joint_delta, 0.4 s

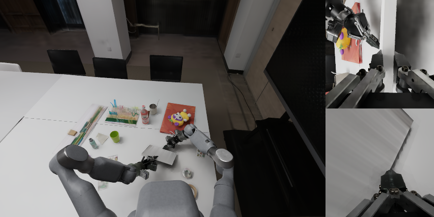R joints 15 67 -67 43 47 7 -68, 595 -2 7, -12 71 -69, 98 18 0, 0. L joints 123 56 -55 -123 -34 13 -29, 482 41 91, 62 -56 -56, -56 18 -81, 14. Camera -48 10 1161, 69 -1 -72, -2 -100 0

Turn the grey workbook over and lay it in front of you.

R505500502490503500485500 L485493502494502490510486
